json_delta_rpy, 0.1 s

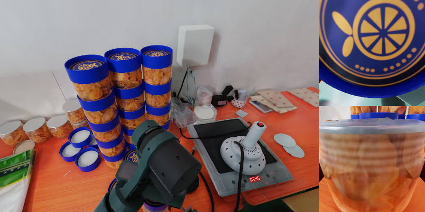R 552 -5 48, 79 61 -6, 61 -79 -1, 85. L 544 17 127, 0 -1 -100, -25 -97 1, 85. Base. Camera 388 0 596, 77 0 -64, 0 -100 0

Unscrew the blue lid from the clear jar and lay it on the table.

{"right": {"grip": 0.81}, "left": {"grip": 0.81}}
